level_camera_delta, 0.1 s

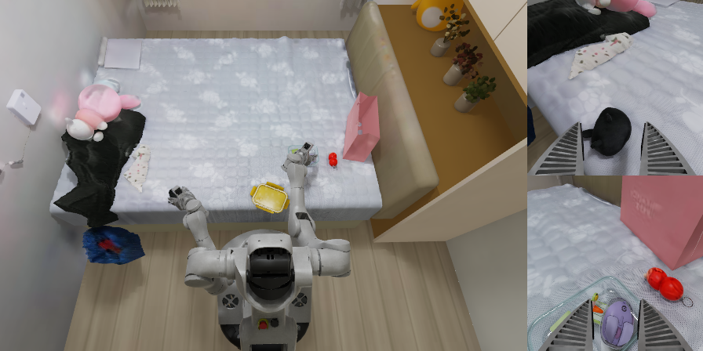R 306 1390 868, 45 67 59, 79 0 -61, 64. L -458 1412 607, -54 66 53, 70 0 71, 86. Camera 1501, 2 89 46, 100 -2 0

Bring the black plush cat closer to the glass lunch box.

R500500500500500500499 L496504504500498500501
